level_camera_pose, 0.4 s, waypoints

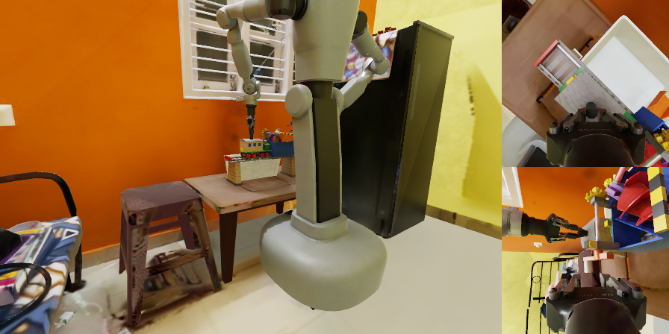R 232 115 1413, -90 36 -23, 32 93 18, 33. L 5 170 1439, 2 100 -3, 25 2 97, 20. Camera 450, 0 25 97, 100 -1 0
R558529603410536477532593518033 L501542610502600497525502597020

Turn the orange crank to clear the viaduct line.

R558529603410536477532593518034 L503543611501600497526502597000
